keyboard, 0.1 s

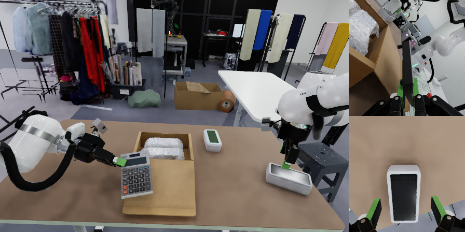R 445 488 569, 0 100 0, 39 0 92, 87. L -151 472 501, 95 10 -28, -6 -85 -52, 17. Camera 588, 3 48 87, 100 -5 0

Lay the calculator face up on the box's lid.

R> a1 w1 x1 L> f7 x17
